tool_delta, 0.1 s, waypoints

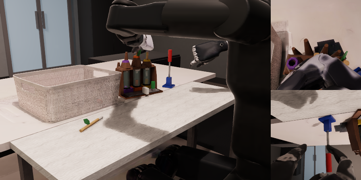R 272 233 1194, -37 65 67, -87 0 -49, 35, tips 7 91 171, 8 148 180, -12 101 122, -23 102 122, -37 101 124. L 8 172 1192, -41 69 59, 82 0 57, 20, tips 29 111 162, 31 157 167, 30 111 106, 50 114 101, 65 118 97. Camera 357, 0 28 96, 100 0 0

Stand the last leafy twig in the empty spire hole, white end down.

R500500500500500500505t500500500i500499500 L503499486500500499507t500500500i500499500
